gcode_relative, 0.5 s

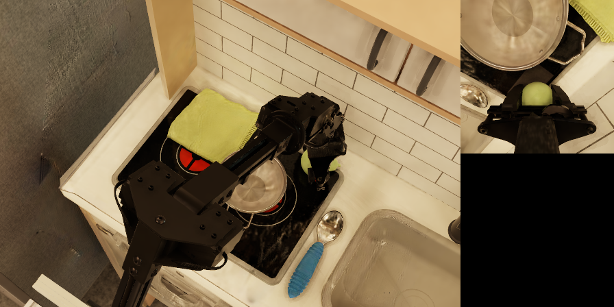R 402 -40 19, 12 -8 -99, 77 64 4, 39. Camera 24 -158 838, 36 25 -90, 57 -82 0

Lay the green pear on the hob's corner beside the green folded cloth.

G91 G1 X-8.9 Y6.7 Z42.6 A0.0 B0.6 C-0.1 S34.6
